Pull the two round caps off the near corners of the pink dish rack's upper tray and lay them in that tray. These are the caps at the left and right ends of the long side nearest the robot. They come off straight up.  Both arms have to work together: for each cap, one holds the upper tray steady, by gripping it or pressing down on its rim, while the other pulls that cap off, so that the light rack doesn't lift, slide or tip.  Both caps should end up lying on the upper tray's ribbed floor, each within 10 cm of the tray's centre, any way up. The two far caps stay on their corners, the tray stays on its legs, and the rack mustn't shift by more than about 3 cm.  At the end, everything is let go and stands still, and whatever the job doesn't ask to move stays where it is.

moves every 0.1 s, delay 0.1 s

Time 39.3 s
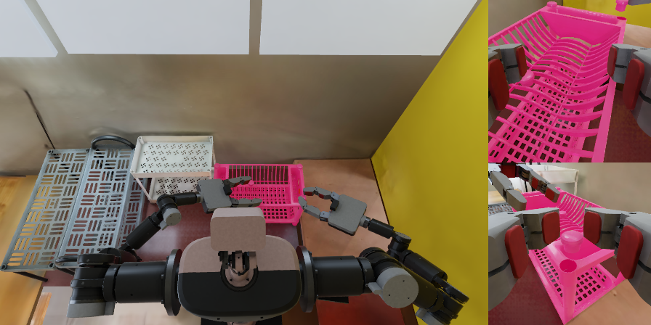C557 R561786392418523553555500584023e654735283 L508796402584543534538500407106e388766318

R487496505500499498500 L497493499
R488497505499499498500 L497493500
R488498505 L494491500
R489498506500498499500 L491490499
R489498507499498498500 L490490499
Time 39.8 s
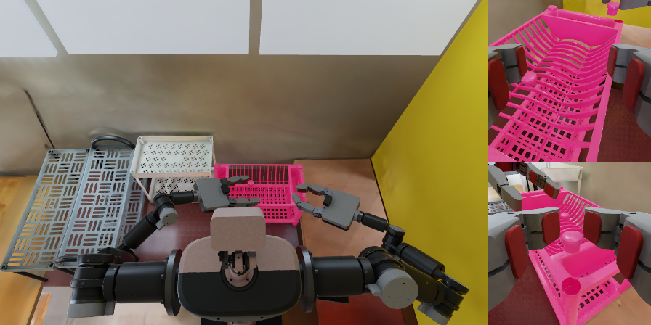C557 R554785394418527551553500585023e656734289 L505792401584543534537501407106e386766318

R489499507 L490490499
R488499506500499498500 L490490499
R488498507499498498500 L491490499
R488498507 L491490499
R493498505 L494493499
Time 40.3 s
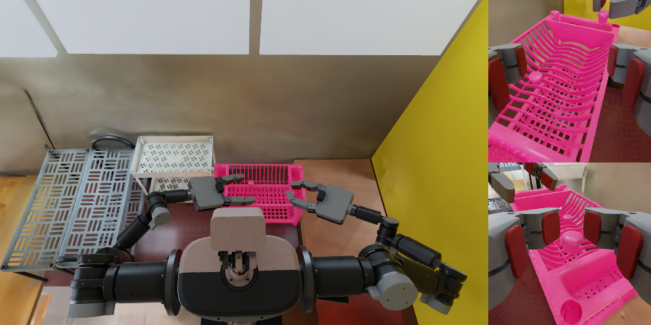C557 R547784398418530548550500587023e657732297 L500787400584543534537501407106e382765319

R493499505500499499500 L497495500
R490501507499499498500 L498494500
R489500508499499498500 L498492500
R488499507500498498500 L498492500
R488499508500498498500 L497492500
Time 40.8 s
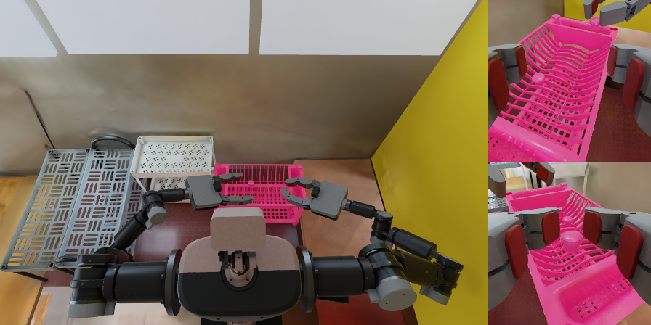C557 R541785401418533546549500587023e656731305 L498783399584543534537501407106e380764319

R489500508499499498500 L497493500
R489499508 L498493500
R489500508500498499500 L499496500
R489501508499498498500
R490501510
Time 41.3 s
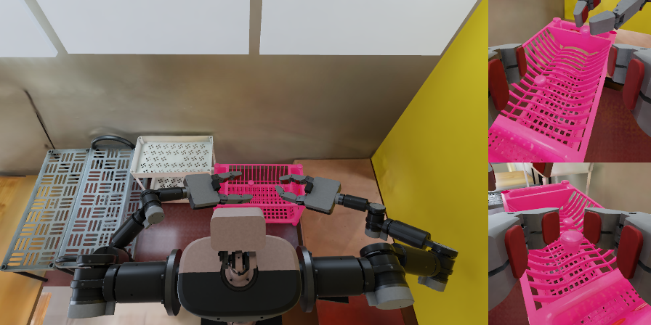C557 R535786405418537543546500589023e655730314 L497781399584543534537501407106e379763320

R489501509500499498500
R489502508499498498500
R489501509499498498500
R490501509
R490502509500499499500
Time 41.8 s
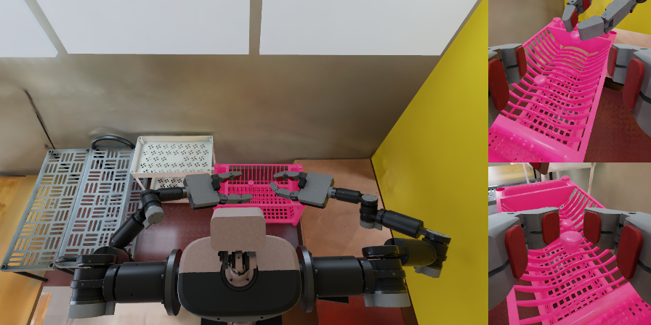C557 R530787409418541541544500590023e652728323 L497781399584543534537500407106e379763320

R490504509499498498500
R490504509499498498500
R491504509500498498500
R491505509500499498500
R490505509499499498500e490506511 Le495498502
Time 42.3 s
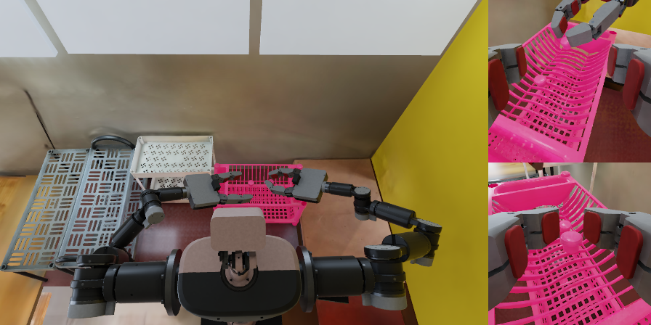C557 R524790414419544537542500591023e647727332 L497781399584543534538500407106e379763320

R490504507e489507510 Le495497502
R493507507500498498500
R495510506
R495510507500499498500e489508507
R495511506499498498500
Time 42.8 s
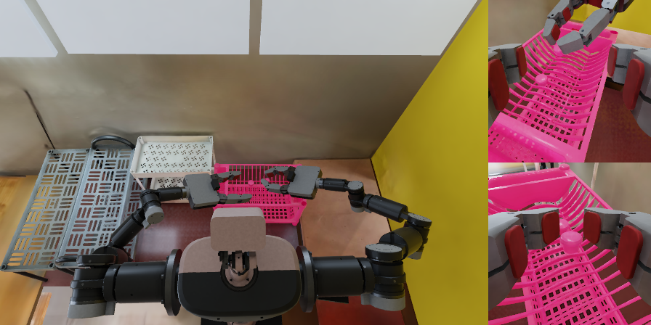C557 R521794417419547535540500592023e642729337 L496781400583543534538500408106e378763320

R495511506499498498500
R495510507499499498500
R495509506e489510505
R498510503e491516499
R500513500
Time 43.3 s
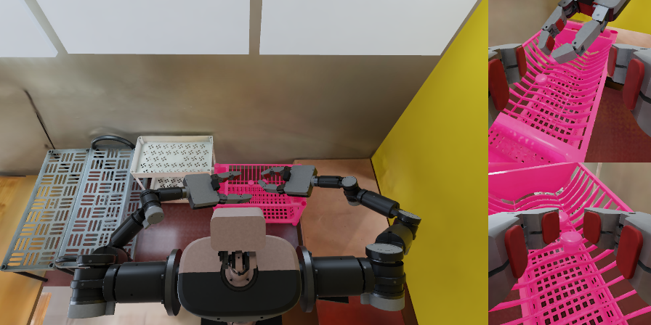C557 R518801420420551532537500593023e636733341 L496781400583544534538500407106e378762320

R500510500
R499505500500499500526
R499502500500499499526
R500501500500500500512e497508496
R500500500500500500505e497510495
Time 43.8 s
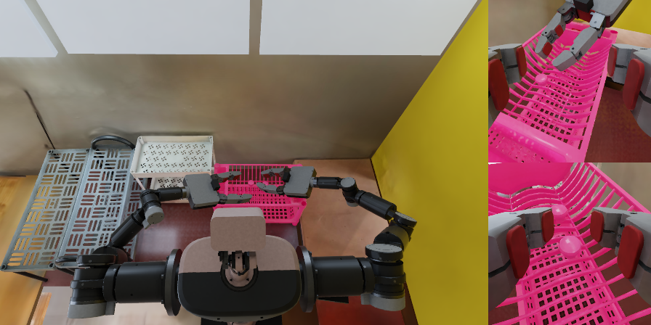C557 R518804420420551531537500593050e634736340 L496781400583544534538500407106e378762321

hold
hold
hold
hold
hold
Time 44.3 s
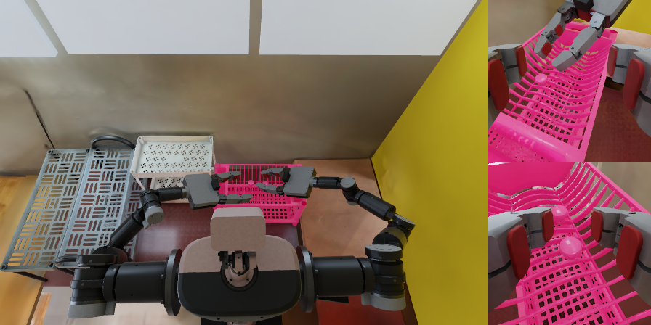C557 R517804420420551531537500593052e634738340 L496781400583544534538500407106e378762321

hold
hold
hold
hold
hold
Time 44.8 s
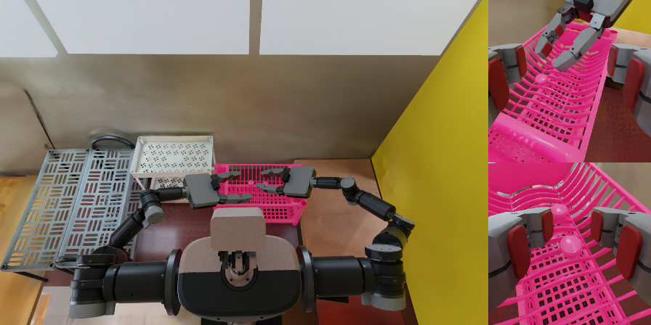C557 R518804420420551531537500593053e634738339 L496781400583544534538500407106e378762321

hold
hold
hold
hold
hold
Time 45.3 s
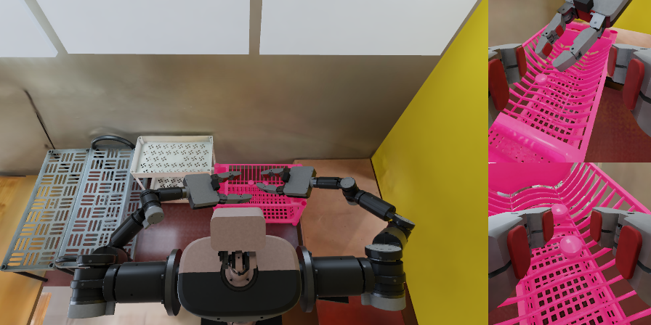C557 R518804420420551531537500593053e634738339 L496781400583544534538500407106e378762321

hold
hold
hold
hold
hold
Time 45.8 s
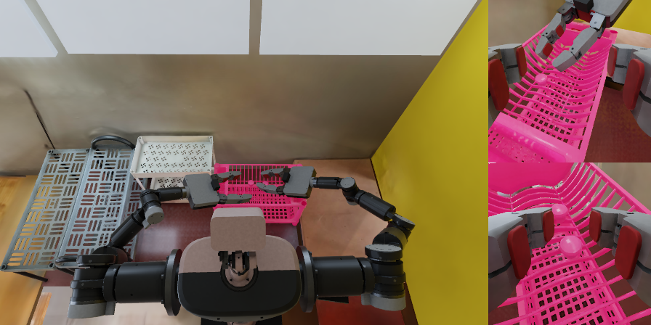C557 R518804420420551531537500593050e634738339 L496781400583544534538500407106e378762321

hold
hold
hold
hold
hold
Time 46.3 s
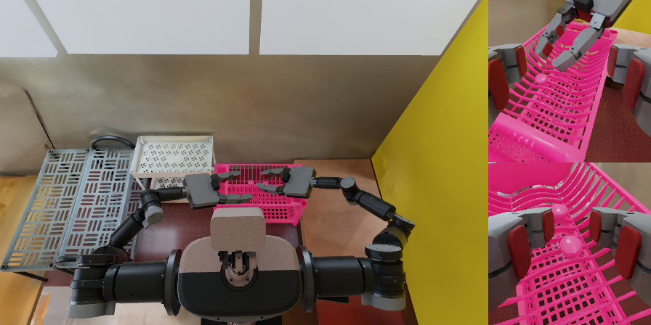C557 R518804420420551531537500593050e634738339 L496781400583544534538500407106e378762321

hold
hold
hold
hold
hold
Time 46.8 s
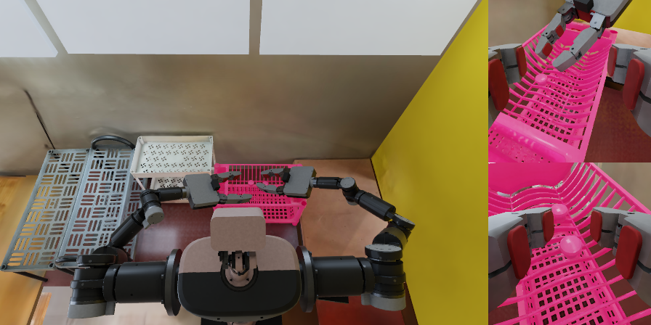C557 R518804420420551531537500593051e634738339 L496781400583544534538500407106e378762321

hold
hold
hold
hold
hold
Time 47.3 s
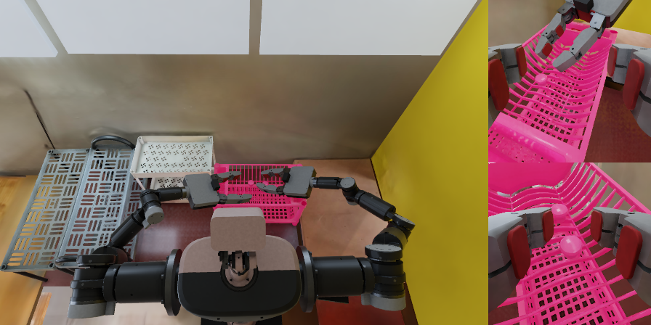C557 R518804420420551531537500593052e634738339 L496781400583544534538500407106e378762321

hold
hold
hold
hold
hold
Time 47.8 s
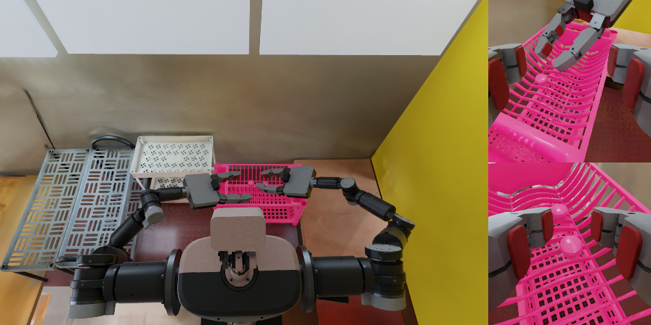C557 R518804420420551531537500593053e634738339 L496781400583544534538500407106e378762321

R501494500500500500507
R502488499500500500509
R503487499
R503488500
R504488499500500500540
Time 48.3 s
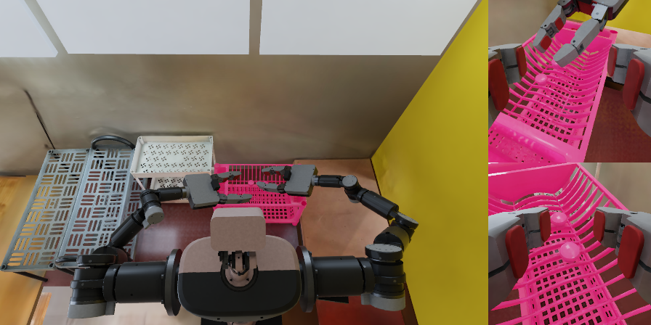C557 R518799420420551532537501593060e636736339 L496781400583544534538500407106e378762321

R506487498500500500539e505500494 Le495497502
R506488498500500500512e505501494 Le495497502
R506489498
R506488497
R506488498
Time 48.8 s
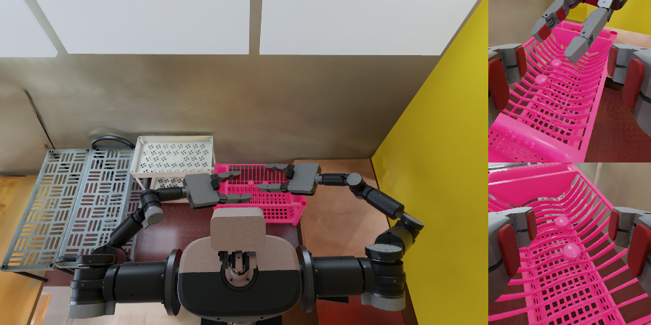C557 R521794418420551531537501593098e639733338 L496781400583543534538500408106e377762321

R506489498
R504493499
R503494500501500500510
R502492499500500500510e502501497
R502491499
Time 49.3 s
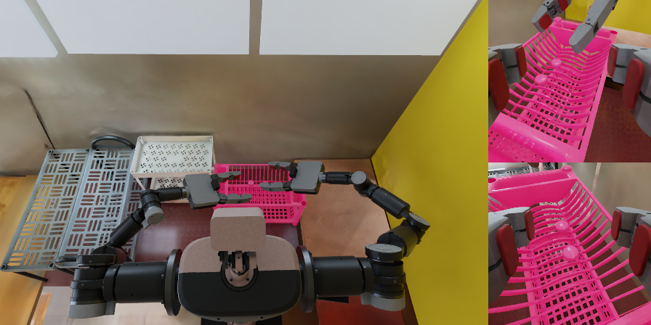C557 R523789418420551531536500593103e641730337 L496781400583543534538500407106e377762321

R502492500
R502494500
R502494500
R502494500
R501495500
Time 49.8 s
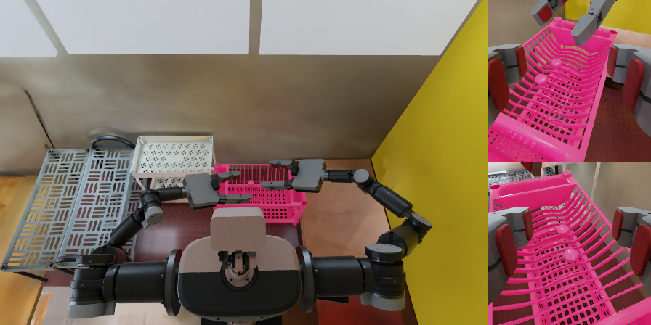C557 R524785417420551531537501593106e642729337 L496781400583543534538500407106e377762321

R501496500
R501496499
R501496499
R501496500 Le495497502
R501497500 Le495497502
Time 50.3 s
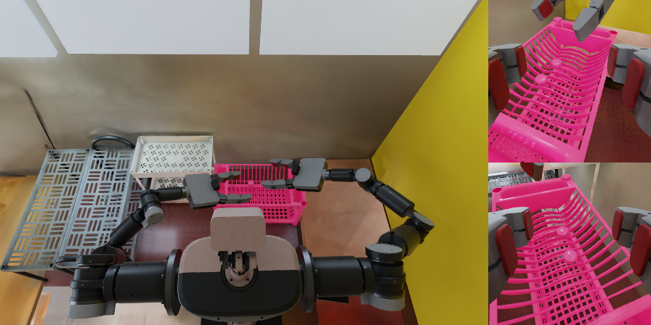C557 R525783417420551531537501593106e643728337 L496781400583543534538500407106e377762321

R501498500e500504498
R501498500e500504498
R500497500
R500497500
R501498500
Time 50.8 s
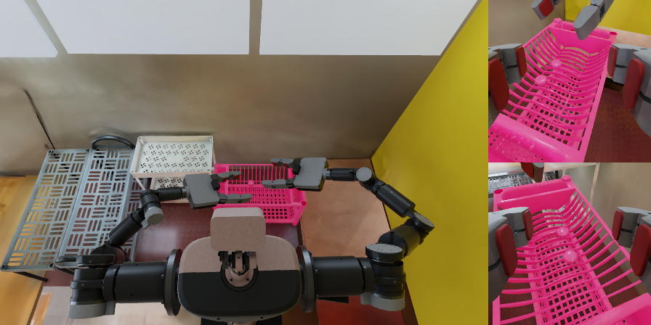C557 R525781417420551531537501593106e643728336 L496780400583543534538500407106e375761321

R501498500
R501498500
R500497500
R500498499
R501498500
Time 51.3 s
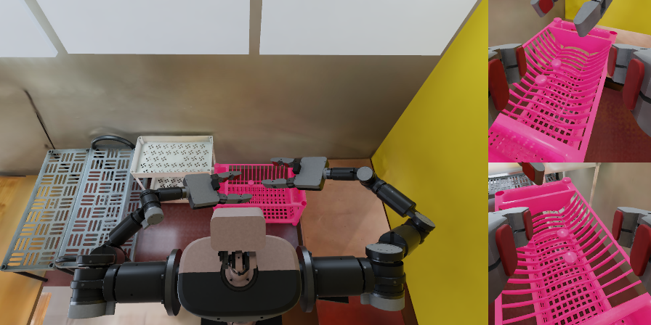C557 R525780417420551531537501593106e643727336 L496780400583543534538500407106e375761322

R501498500
hold
hold
hold
hold
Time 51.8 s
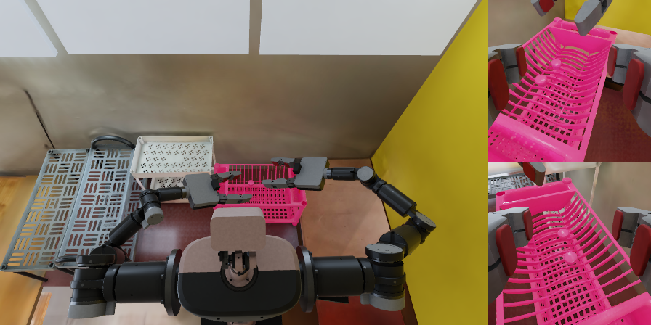C557 R526780417420551531537501593106e644727336 L496780400583543534538500407106e375761322

hold
hold
hold
hold
hold
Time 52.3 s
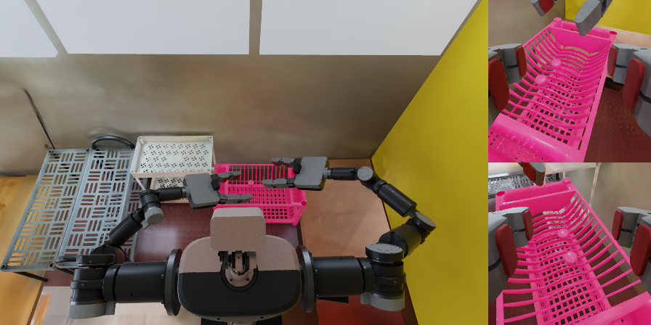C557 R526780417420551531537501593106e644727336 L496780400583543534538500407106e375761322

hold
hold
hold
hold
hold
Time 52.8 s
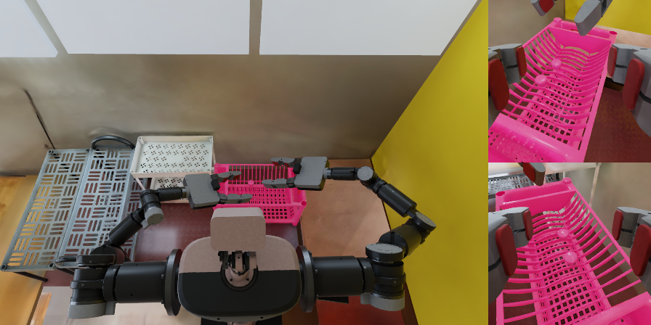C557 R526780417420551531537501593106e644727336 L496780400583543534538500407106e375761322

done
